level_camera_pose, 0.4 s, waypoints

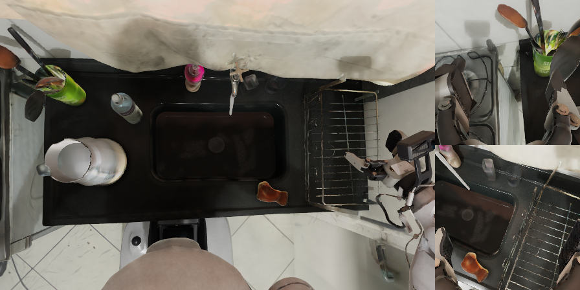R 438 546 57, -32 57 76, 93 1 38, 121. L -460 608 90, -5 38 92, 99 16 -1, 82. Camera 1079, 14 99 8, 99 -14 0
R610637264468557576593501538121 L385652273495538592599516499082

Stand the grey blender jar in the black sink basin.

L382672260482516597597522514056
